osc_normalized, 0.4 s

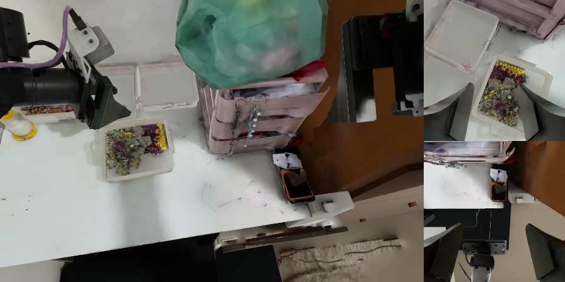R 274 -273 320, 50 -1 -87, 0 -100 2, 87. L 450 77 154, 37 -79 -49, -91 -43 -1, 60. Camera 122 -26 564, 46 -14 -88, -16 -98 8

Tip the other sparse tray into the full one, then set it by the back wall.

[0.000, 0.000, 0.000, 0.000, 0.000, 0.000, -1.00, 0.001, 0.000, 0.003, -0.004, -0.002, 0.000, -0.39]
